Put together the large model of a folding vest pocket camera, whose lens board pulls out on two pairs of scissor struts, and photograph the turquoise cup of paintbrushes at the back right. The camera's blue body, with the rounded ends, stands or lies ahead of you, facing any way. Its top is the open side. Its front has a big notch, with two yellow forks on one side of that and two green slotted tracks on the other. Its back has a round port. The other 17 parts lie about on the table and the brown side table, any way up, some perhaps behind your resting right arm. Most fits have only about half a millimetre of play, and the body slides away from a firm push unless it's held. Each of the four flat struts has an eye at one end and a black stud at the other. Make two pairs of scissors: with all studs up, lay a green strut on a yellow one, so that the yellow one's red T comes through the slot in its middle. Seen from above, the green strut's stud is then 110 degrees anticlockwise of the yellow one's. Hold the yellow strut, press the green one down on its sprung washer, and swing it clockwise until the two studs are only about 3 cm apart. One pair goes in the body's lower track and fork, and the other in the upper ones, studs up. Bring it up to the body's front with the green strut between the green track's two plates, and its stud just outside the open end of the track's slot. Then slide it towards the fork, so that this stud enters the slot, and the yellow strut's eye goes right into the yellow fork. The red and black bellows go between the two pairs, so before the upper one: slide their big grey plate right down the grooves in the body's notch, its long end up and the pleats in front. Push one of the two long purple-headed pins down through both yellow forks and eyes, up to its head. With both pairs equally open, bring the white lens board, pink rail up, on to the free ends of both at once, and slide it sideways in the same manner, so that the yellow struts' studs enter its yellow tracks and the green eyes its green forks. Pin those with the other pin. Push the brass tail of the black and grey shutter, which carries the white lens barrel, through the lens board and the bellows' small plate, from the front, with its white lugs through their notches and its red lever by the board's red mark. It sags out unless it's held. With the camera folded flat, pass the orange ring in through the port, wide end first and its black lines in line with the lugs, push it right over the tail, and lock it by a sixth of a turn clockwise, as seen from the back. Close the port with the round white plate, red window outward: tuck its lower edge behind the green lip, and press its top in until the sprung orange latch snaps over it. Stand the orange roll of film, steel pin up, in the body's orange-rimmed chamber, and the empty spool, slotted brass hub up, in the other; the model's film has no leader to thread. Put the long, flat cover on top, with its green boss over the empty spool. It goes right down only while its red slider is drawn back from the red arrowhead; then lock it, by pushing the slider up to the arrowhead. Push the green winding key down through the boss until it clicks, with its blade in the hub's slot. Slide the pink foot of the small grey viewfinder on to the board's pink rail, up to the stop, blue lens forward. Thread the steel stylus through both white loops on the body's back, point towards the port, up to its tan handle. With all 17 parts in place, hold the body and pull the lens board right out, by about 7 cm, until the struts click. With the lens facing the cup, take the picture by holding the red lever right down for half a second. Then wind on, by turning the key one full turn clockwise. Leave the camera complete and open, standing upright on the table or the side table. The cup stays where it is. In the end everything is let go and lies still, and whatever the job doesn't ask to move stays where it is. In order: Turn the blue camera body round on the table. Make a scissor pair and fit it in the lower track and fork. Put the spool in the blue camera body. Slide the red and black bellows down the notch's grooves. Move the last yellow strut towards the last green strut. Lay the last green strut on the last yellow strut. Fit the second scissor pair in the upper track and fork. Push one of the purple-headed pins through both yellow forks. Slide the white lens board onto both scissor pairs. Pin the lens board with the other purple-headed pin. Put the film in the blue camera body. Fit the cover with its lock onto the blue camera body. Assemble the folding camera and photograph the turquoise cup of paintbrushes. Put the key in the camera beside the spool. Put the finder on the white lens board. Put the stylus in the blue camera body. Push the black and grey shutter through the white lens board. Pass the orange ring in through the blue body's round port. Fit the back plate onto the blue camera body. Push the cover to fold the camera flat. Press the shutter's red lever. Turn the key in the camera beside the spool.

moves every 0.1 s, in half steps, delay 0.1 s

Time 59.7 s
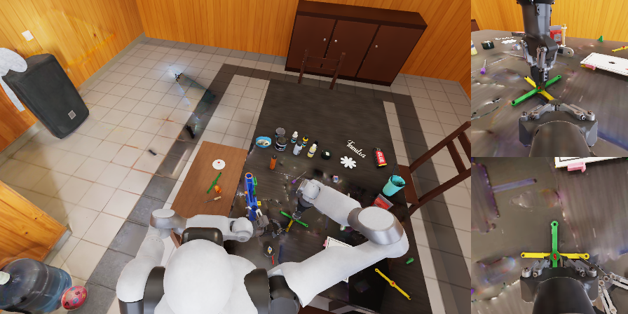C551 R588792382494600502447498415023e614661312 L581792371583551524527501404000e427747352

R503500495499534498490
R503500495499534498490
R501500496499536498490e493490504
R501500496500534500490e484478510
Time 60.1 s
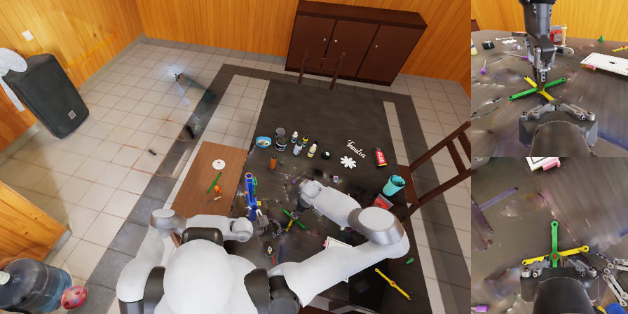C551 R588792382495600504426499432023e614660311 L581792371583551524527501404000e427747352

R501500496498532499490
R501500496498534501490
R501500496500534500490
R499500496500536500490e472468518
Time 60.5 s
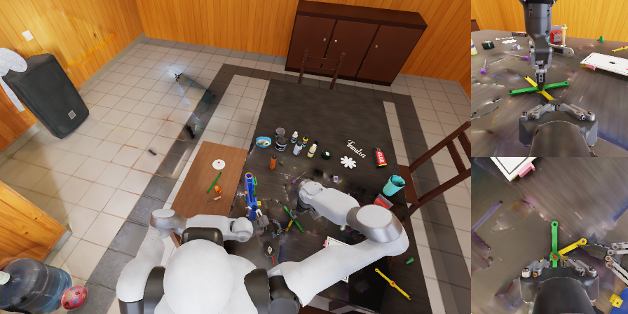C551 R588792382496600505412499453023e612657313 L581792371583551524527501404000e427747352

R499500496498534499490e455450533
R503500495498534499490
R503500495500534500490
R501500496500534500490e457462526
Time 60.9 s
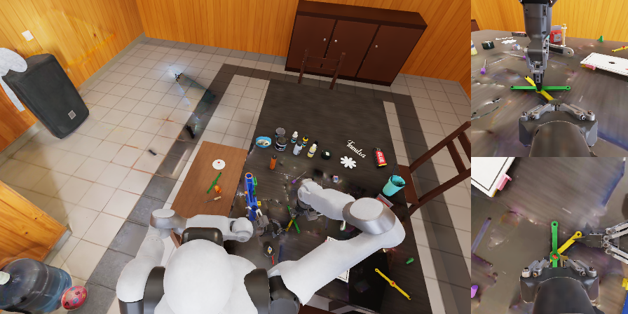C551 R588792382497600506402498479023e607652316 L581792371583551524527501404000e427747352

R501500496499534498490e445454535
R501500496499534498490
R501500496498534501490
R501500496498534501490e470482518
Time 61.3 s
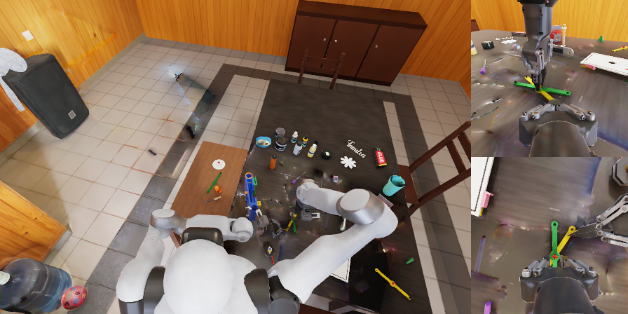C551 R588792382499600506400498508023e599646321 L581792371583551524527501404000e428747352

R501500498499534498490e466480521
R501500498499520498490
hold
hold
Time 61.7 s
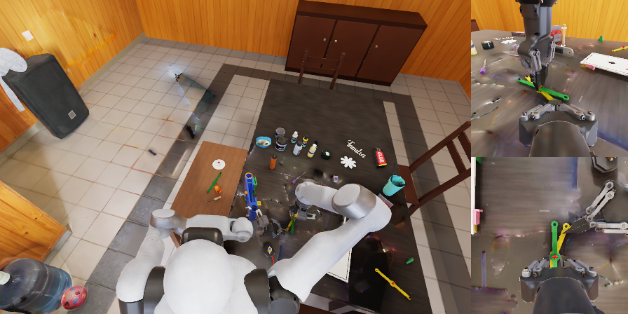C551 R588792382500600506403499523023e596644323 L581792371583551524527501404000e427746352

hold
L484476496
L471448491
L465424495
L474408495502500493500e465450524
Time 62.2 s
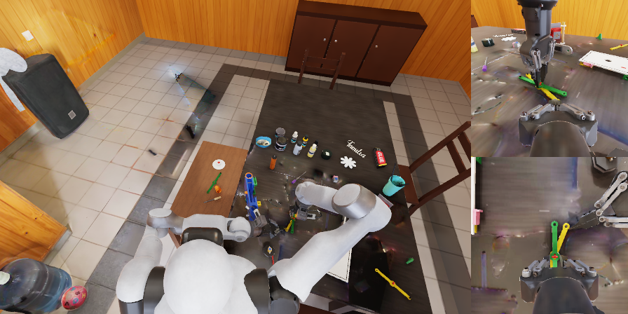C551 R588792382500600506403499523023e596644323 L576789369582553523527500404000e424745353

L487436499503500495500e481458522
L499466502505500497500
L502486501
L504488501
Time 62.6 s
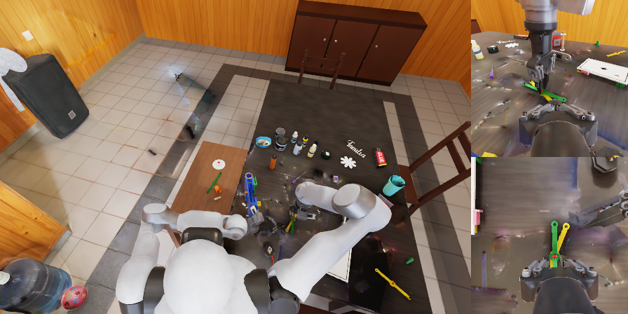C551 R588792382500600506403499523023e596644323 L573781368582552524527500404000e420740355

L505486503
L505486503
L503488503
L503490503
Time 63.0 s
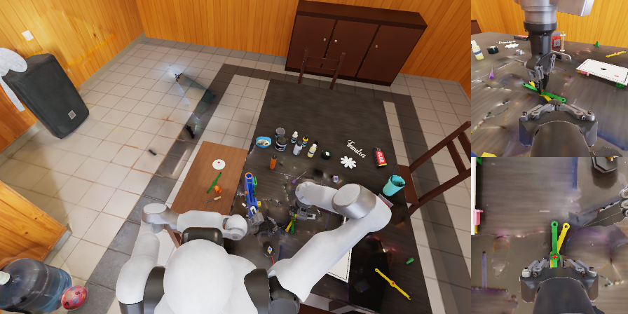C551 R588792382500600506403499523023e596644323 L573780368582551524527500404000e420740355

L503494503
L501496502
hold
hold
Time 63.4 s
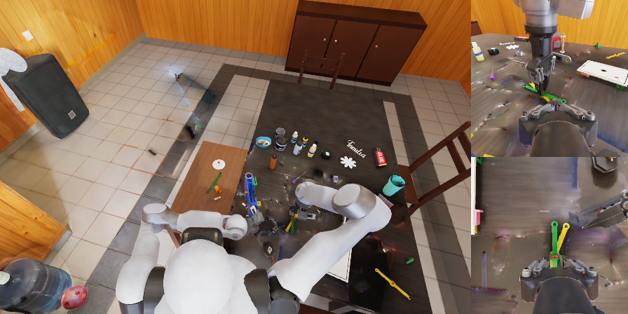C551 R588792382500600506403499523023e596644323 L573780368583551524527501404000e420740355

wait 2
R500470500
R502440499
R504454507
R503484505e491488496
Re493496504
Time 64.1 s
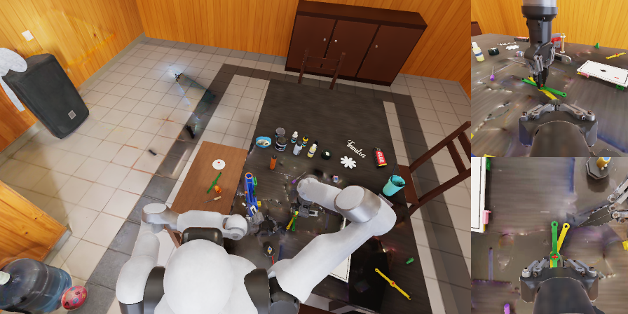C551 R588784382500600506403499523023e594640319 L573779368583551524527501404000e420740355

hold
hold
hold
R491498529501492498490e483500521
R458492590505470495490e442502569
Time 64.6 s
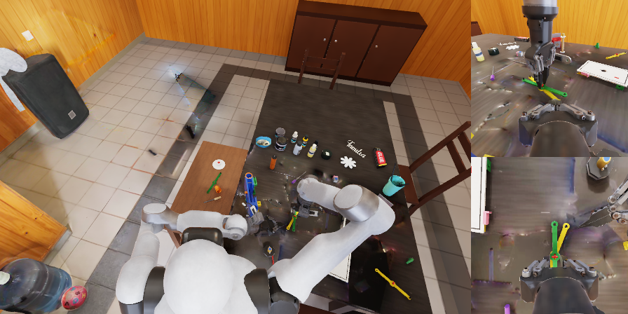C551 R588784382500600506402499522023e591640322 L573779368583551524528501404000e420740355

R391496653505446495490e392512617
R318518664501432498490e362538642
R281542626497434503490e366556626
R325542567493456506490e406550583
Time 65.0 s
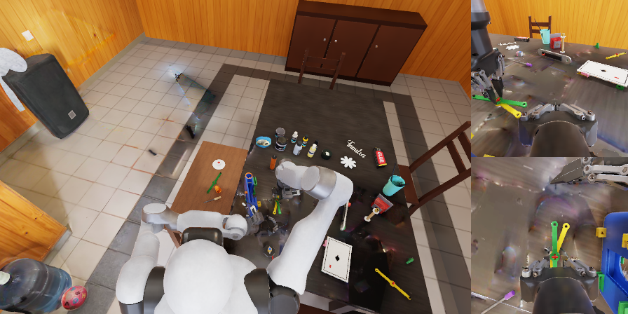C551 R562786408499600507401501484023e573643341 L573779368583551524528501404000e420740355

R422520527497482505490e460526535
R489504511
R505498505
R501498504
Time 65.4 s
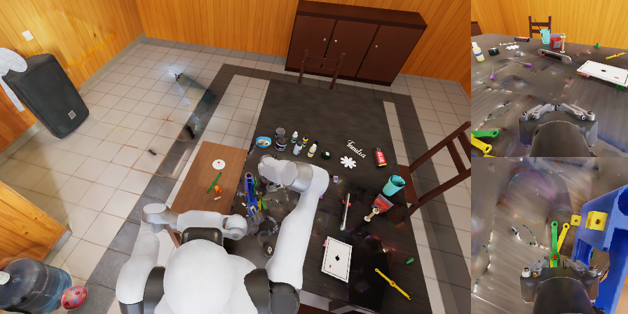C551 R546790413496600505404497471023e563649350 L573779368583551524528501404000e420739356

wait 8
L498496501e497490505
L492486500502502499500e492466517
L481476499e480434528
L466468503502500499500e472404536
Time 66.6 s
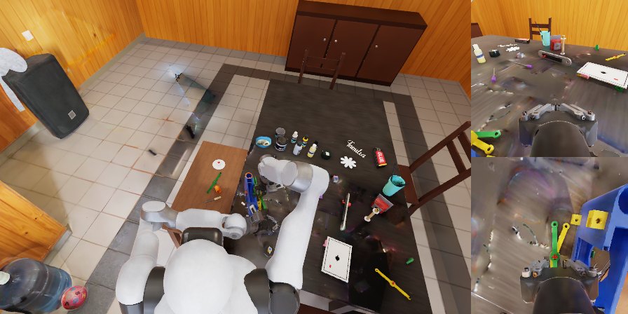C551 R546790414496600505404498471023e563648350 L572777369583550524527501404000e419734358

L449462511502496499500e466376536
L429466523502490501500e462358529
L415468537501484504500e461348517
L401470547500480506500e459346501
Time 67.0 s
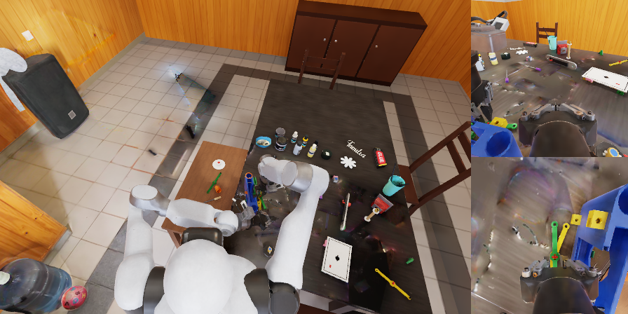C551 R546790414496600505404498471023e563648350 L559768374582549530535499406000e411707363

L394466559502474506500e462352487
L392468562501470504500e465368476
L400472553499472504500e470390471
L417478545499478502500e476418473
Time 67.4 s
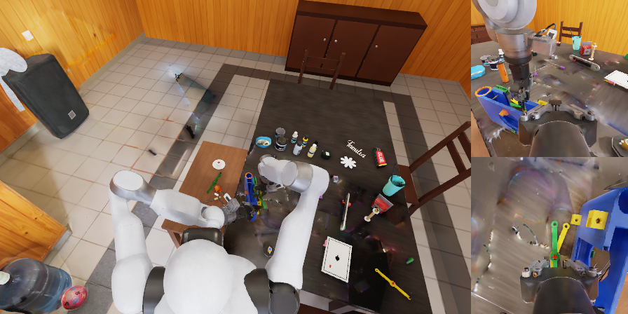C551 R546790414496600505404498471023e563648350 L541761385574550544551500414000e405684361

L449484526501486502500e487450481
L475500509501494502500e496480493
L496504499
L498506499
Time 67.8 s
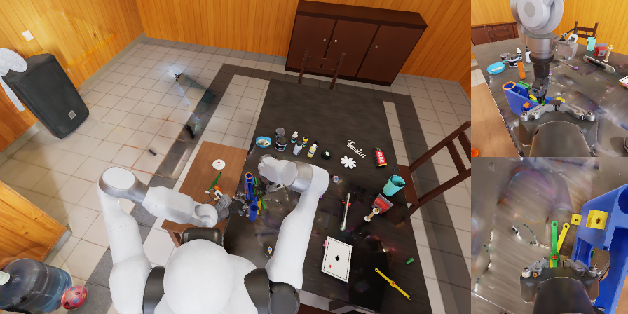C551 R546790414496600505404498471023e563648350 L532758390570550551559500419000e402674358

L499504498
L499504498
L499504498
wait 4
L500510500
L500516500
L499520502
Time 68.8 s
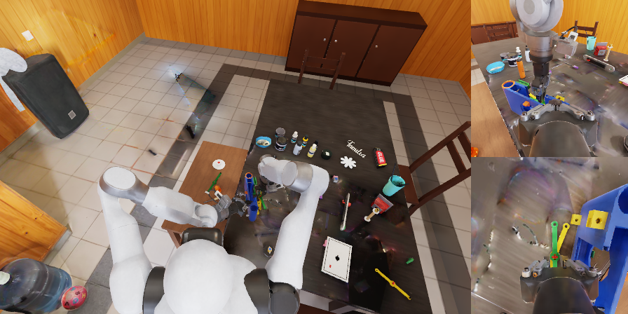C551 R546790414496600505404498471023e563648350 L532760390570551550558500419000e403674358

L499516502
L499516502
L499516502
L499516504
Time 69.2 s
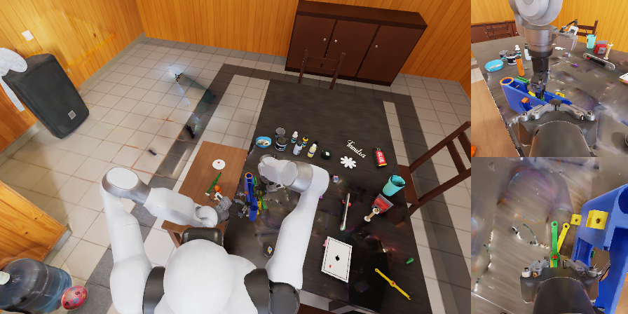C551 R546790414496600505404498471023e563648350 L532763389570551550558500419000e403676359

L499508504
L499506502
L496506501
L496506501
L496506501
L496506501
L496506501
L496506501
L496508501
L496508501
L496508501
L496508501
L496508501
L496508501
L496508501
L496508501
L496508501
L496508501
R498500499 L496508501
R495500497 L496508501
R495500497 L496508501
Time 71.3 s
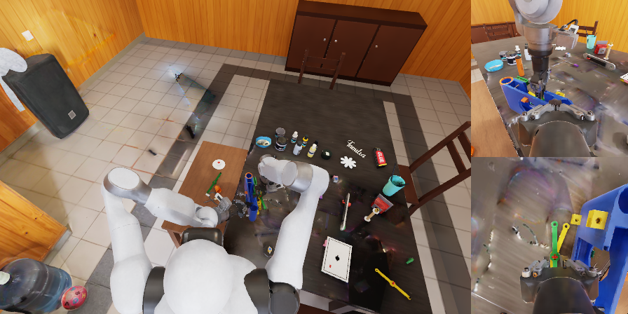C551 R546790414496600505404498471023e563648350 L533763390570550551558500419000e404677359

R495500497 L496508501
R495500497 L496508501
R495500497 L496508501
R495502497 L496508501
R496502499 L496508501
R493500498 L496508501
R491500498 L496508501
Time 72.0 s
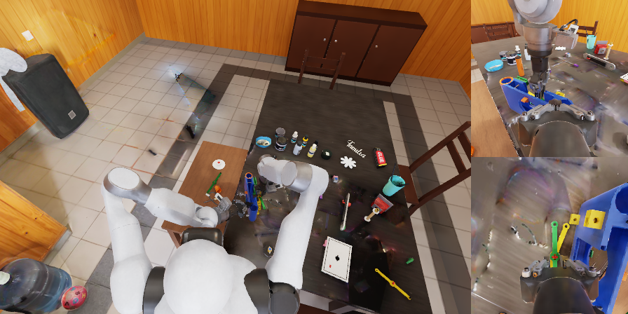C551 R545790414496600505404498471023e563648350 L533763390570550551558500419000e404677359

R489502499 L496508501
R489500499 L496508501
R491502498 L496508501
R491502496 L496508501
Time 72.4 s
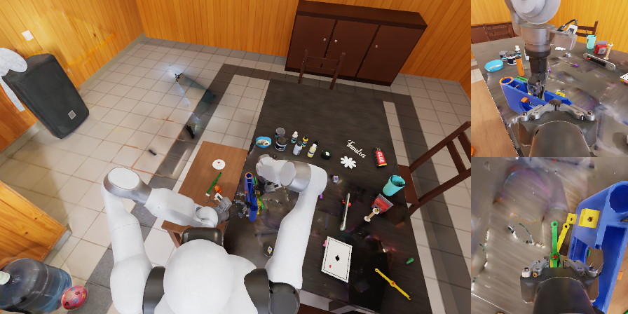C551 R543790413496600505404498471023e562648350 L533763390570550551558500419000e404677359

R489500499 L496508501
R489500499 L496508501
R493500498e507506502 L496508501
R497500497e511506501 L496508501
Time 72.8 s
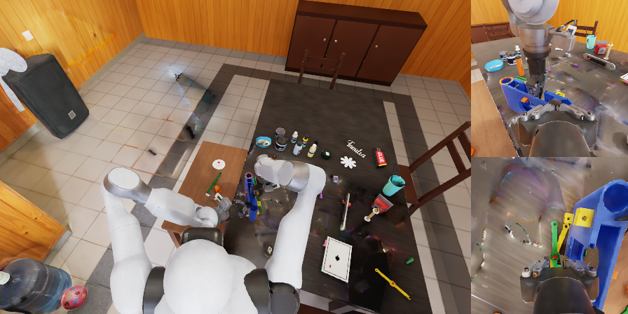C551 R541790413496600505404498471023e561648350 L533763390570550551558500419000e404677359

R497500497 L496508501
R498500494498498499490 L496508501
R499500490 L496508501
R499500490 L496508501
